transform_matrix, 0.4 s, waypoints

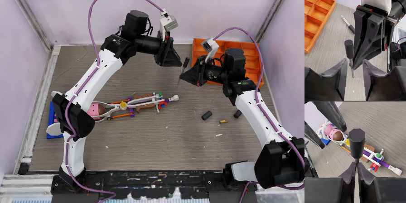R 341 -119 267, 50 83 -26, 68 -56 -48, 5. L 360 -96 334, 3 -95 -30, -93 -14 34, 26. Camera -162 -9 962, 49 1 -87, -1 -100 -2
right matrix: 0.542 0.675 0.501 0.341 -0.066 -0.559 0.826 -0.119 0.838 -0.481 -0.258 0.267; gripper: 0.005
left matrix: 0.363 -0.931 0.033 0.360 -0.271 -0.140 -0.952 -0.096 0.891 0.337 -0.303 0.334; gripper: 0.026

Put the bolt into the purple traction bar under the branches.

right matrix: 0.542 0.673 0.503 0.342 -0.068 -0.562 0.824 -0.120 0.837 -0.481 -0.259 0.267; gripper: 0.000
left matrix: 0.392 -0.919 0.050 0.368 -0.275 -0.169 -0.946 -0.117 0.878 0.357 -0.319 0.315
